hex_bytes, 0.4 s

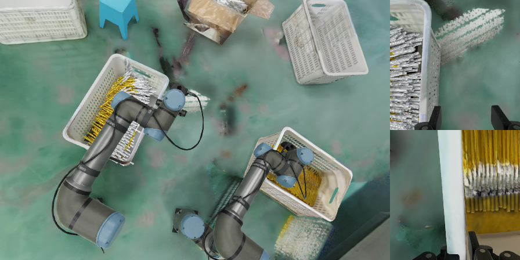R 691 1220 146, -3 100 1, 85 3 -53, 13. L 124 1078 369, 8 97 22, 94 0 -35, 59. Camera 1503, 21 95 24, 98 -22 0

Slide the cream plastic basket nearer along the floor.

7D378C8038117F57F0FF8800800800800800800540
